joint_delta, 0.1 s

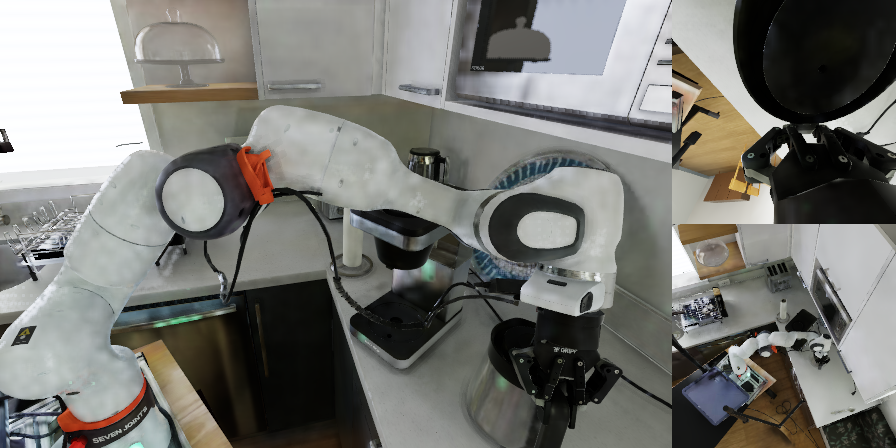R joints -31 39 -19 -72 -8 107 98, 456 -565 144, -28 -21 -94, 60 -80 0, 31. Camera 26 -571 601, 61 66 -44, 72 -69 -2

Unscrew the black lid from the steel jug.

R490495512489488537427470
